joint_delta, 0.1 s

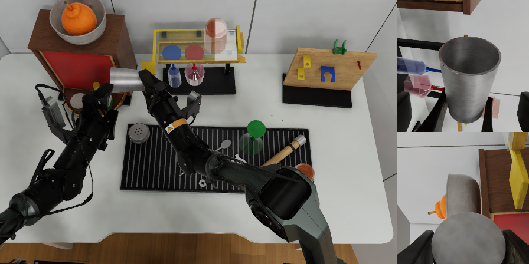R joints 47 123 -73 20 -50 78, 448 88 251, 85 53 5, 0 9 -100, 49. L joints -24 80 -34 -22 -27 -74, 382 165 270, 93 -27 -27, 26 -6 96, 78. Camera -2 -38 1001, 39 0 -92, 0 -100 0

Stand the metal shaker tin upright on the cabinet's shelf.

R500508498496502507487 L500501501508498497501
